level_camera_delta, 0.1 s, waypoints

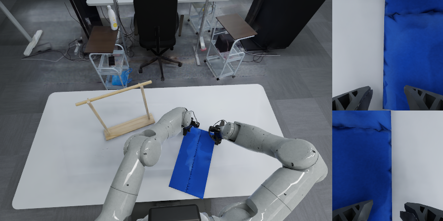R 307 1002 373, -15 93 34, 35 -27 90, 30. L 158 1000 421, 33 93 18, -27 28 -92, 29. Camera 1033, 0 88 47, 100 0 0

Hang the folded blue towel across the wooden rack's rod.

R500505501502497499501 L500505503501503501501
